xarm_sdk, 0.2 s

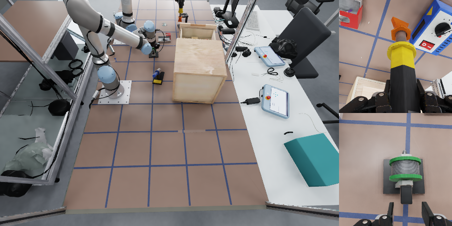R 309 31 111, -1 37 -93, 100 7 2, 42. L 579 424 303, 21 -55 -81, 93 36 -1, 35. Camera 424 -1124 996, 2 48 -88, 100 -2 2
right.set_servo_cartesian([308.8, 30.9, 110.5, 179.0, -21.9, 94.3])
right.set_gripper_position(403)
left.set_servo_cartesian([579.3, 423.5, 302.8, -179.4, 36.3, 111.3])
left.set_gripper_position(338)

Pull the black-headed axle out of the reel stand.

right.set_servo_cartesian([308.9, 30.7, 110.3, 179.0, -21.9, 94.3])
right.set_gripper_position(405)
left.set_servo_cartesian([555.1, 515.9, 237.8, -179.4, 36.3, 110.9])
left.set_gripper_position(4)
